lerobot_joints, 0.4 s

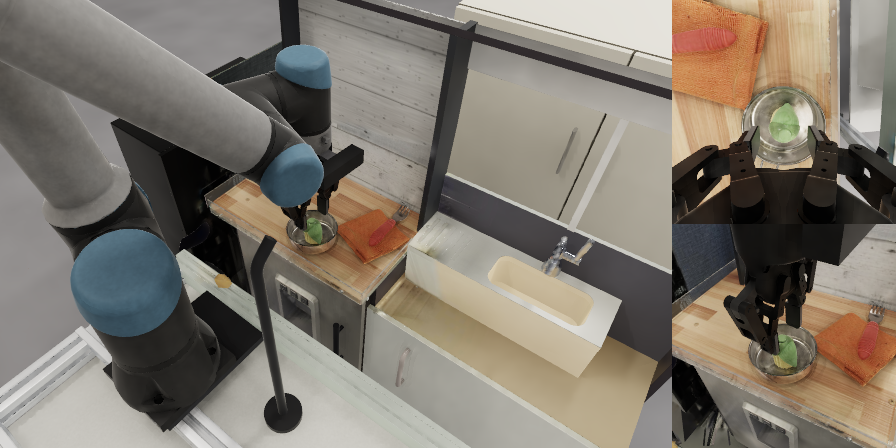R joints -202 -98 145 -137 -90 72, 338 8 66, 0 0 -100, -100 7 0, 46. Camera -123 -416 672, 55 44 -71, 62 -78 0
{"j1.pos": -202.0, "j2.pos": -97.5, "j3.pos": 144.8, "j4.pos": -137.4, "j5.pos": -90.0, "j6.pos": 72.3, "grip.pos": 54}

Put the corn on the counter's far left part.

{"j1.pos": -202.0, "j2.pos": -91.1, "j3.pos": 147.2, "j4.pos": -146.3, "j5.pos": -90.0, "j6.pos": 72.3, "grip.pos": 54}
